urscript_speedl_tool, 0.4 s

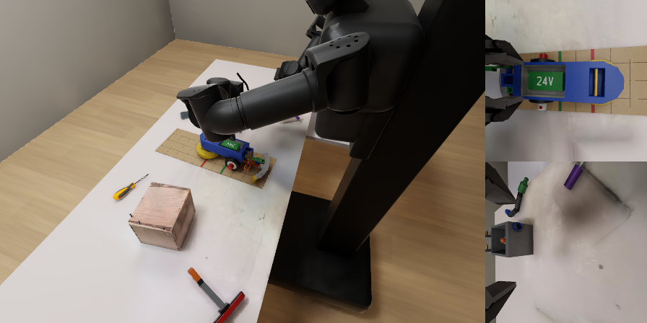R 228 770 1228, 21 82 54, -93 0 36, 106. L -29 678 795, 8 100 -4, 43 0 90, 50. Camera 851, 0 73 68, 100 0 0

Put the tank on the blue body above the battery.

speedl(in_tool([-0.064, -0.012, 0.043, 0.00, -0.32, -0.01]), a=5) # right
rq_move(2) # right
speedl(in_tool([0.000, 0.000, 0.000, 0.00, 0.00, 0.00]), a=5) # left
rq_move(136) # left
